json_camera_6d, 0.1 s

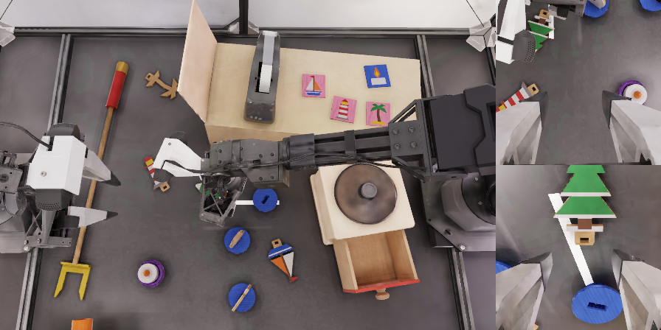R -37 52 751, -2 30 95, 31 -91 29, 44. L -199 48 553, 55 24 80, 0 96 -29, 40. Camera 795, 1 -30 -95
{"right": {"position": [-0.037, 0.052, 0.751], "rotation": [-0.951, -0.299, 0.075, 0.307, -0.906, 0.290], "gripper": 0.044}, "left": {"position": [-0.199, 0.048, 0.553], "rotation": [0.832, -0.163, -0.530, 0.001, 0.957, -0.291], "gripper": 0.040}}

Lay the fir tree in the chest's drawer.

{"right": {"position": [-0.033, 0.054, 0.758], "rotation": [-0.950, -0.297, 0.094, 0.312, -0.907, 0.283], "gripper": 0.044}, "left": {"position": [-0.199, 0.048, 0.553], "rotation": [0.832, -0.162, -0.530, 0.000, 0.957, -0.292], "gripper": 0.041}}
